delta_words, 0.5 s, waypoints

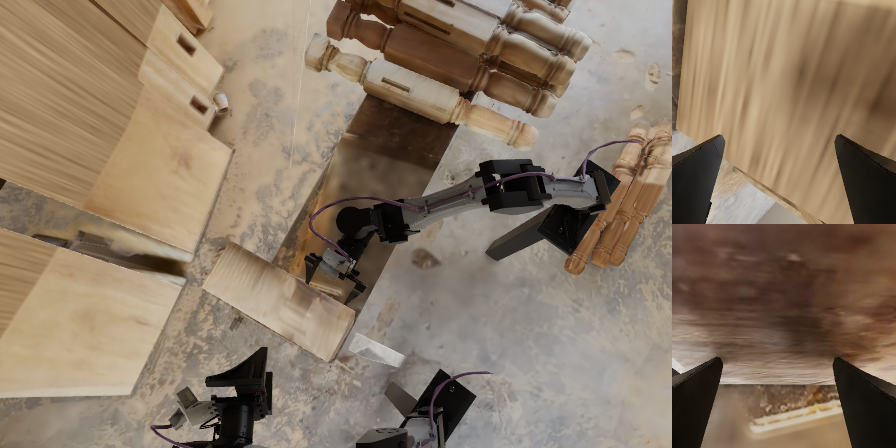R -23 1160 86, -49 19 -85, -87 0 50, 87. L -136 1032 -52, -2 54 84, -2 -84 54, 87. Camera 1239, 0 98 21, 100 0 0

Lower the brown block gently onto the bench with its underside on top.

R near 1 tipaway 0 open 1 L right 0 tipaway 0 open 1
